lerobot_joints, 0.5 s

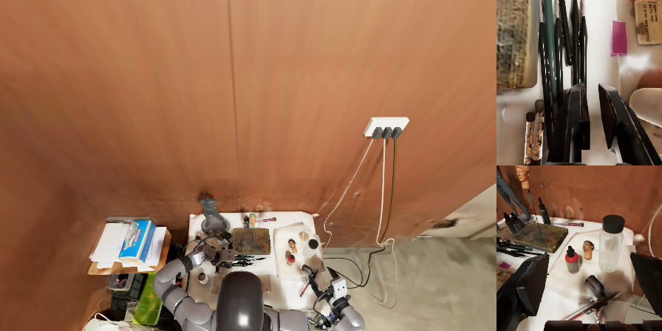R joints 15 -15 -70 -38 23 47 79, 171 -281 184, 90 37 -25, 37 -93 -6, 80. L joints -70 66 -85 -4 -44 18 -40, 244 77 27, -6 -58 -81, -100 -1 8, 13. Camera -54 -10 1087, 65 1 -76, 1 -100 0
{"right_j1.pos": 14.6, "right_j2.pos": -14.8, "right_j3.pos": -69.9, "right_j4.pos": -38.1, "right_j5.pos": 22.6, "right_j6.pos": 46.7, "right_j7.pos": 79.4, "right_grip.pos": 100, "left_j1.pos": -69.5, "left_j2.pos": 66.2, "left_j3.pos": -85.0, "left_j4.pos": -3.9, "left_j5.pos": -43.7, "left_j6.pos": 18.2, "left_j7.pos": -40.4, "left_grip.pos": 16}

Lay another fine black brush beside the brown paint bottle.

{"right_j1.pos": 14.6, "right_j2.pos": -14.8, "right_j3.pos": -69.9, "right_j4.pos": -38.1, "right_j5.pos": 22.6, "right_j6.pos": 46.7, "right_j7.pos": 79.4, "right_grip.pos": 100, "left_j1.pos": -69.0, "left_j2.pos": 65.8, "left_j3.pos": -85.5, "left_j4.pos": -3.1, "left_j5.pos": -43.3, "left_j6.pos": 18.1, "left_j7.pos": -40.2, "left_grip.pos": 14}
